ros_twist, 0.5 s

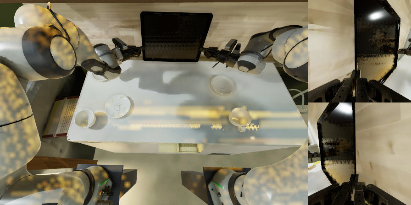R 779 -280 112, 61 78 -14, 75 -63 -20, 5. L 778 116 121, 59 -79 -15, -77 -61 17, 5. Camera 84 19 709, 44 2 -90, 2 -100 -1

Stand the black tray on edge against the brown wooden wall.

right_twist: {linear: {x: 0.000, y: -0.001, z: -0.002}, angular: {x: -0.01, y: -0.01, z: 0.00}}
right_gripper: {position: 0.000}
left_twist: {linear: {x: 0.000, y: -0.001, z: -0.001}, angular: {x: 0.00, y: -0.01, z: 0.00}}
left_gripper: {position: 0.000}
